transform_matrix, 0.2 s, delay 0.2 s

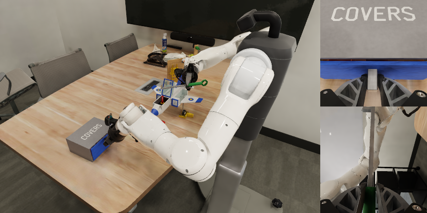R 265 -4 272, -28 96 0, 0 0 -100, 14. L 505 331 59, 64 3 -77, 5 -100 0, 12. Camera -65 823 744, 42 -71 -56, -86 -51 0
right matrix: 0.959 0.001 -0.283 0.265 0.283 -0.002 0.959 -0.004 0.000 -1.000 -0.002 0.272; gripper: 0.014
left matrix: 0.766 0.048 0.642 0.505 0.037 -0.999 0.032 0.331 0.642 -0.001 -0.766 0.059; gripper: 0.012

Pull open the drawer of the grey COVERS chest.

right matrix: 0.959 0.002 -0.283 0.265 0.283 -0.002 0.959 -0.004 0.001 -1.000 -0.003 0.272; gripper: 0.000
left matrix: 0.765 0.050 0.642 0.488 0.039 -0.999 0.032 0.330 0.643 0.000 -0.766 0.059; gripper: 0.000
